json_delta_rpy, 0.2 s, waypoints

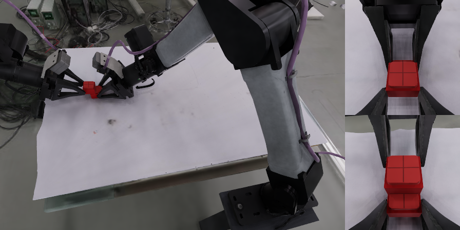R 383 55 15, -1 87 -49, 100 -1 -4, 30. L 384 109 35, -2 -87 -50, -100 1 3, 30. Camera -24 -23 460, 53 -21 -82, -22 -97 11

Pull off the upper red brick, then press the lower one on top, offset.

{"right": {"position": {"x": 0.1, "y": 0.0, "z": 0.1}, "grip": 0.20}, "left": {"position": {"x": -3.5, "y": 7.0, "z": -18.5}, "rotation": {"roll": -2.3, "pitch": 1.1, "yaw": 1.0}, "grip": 0.20}}
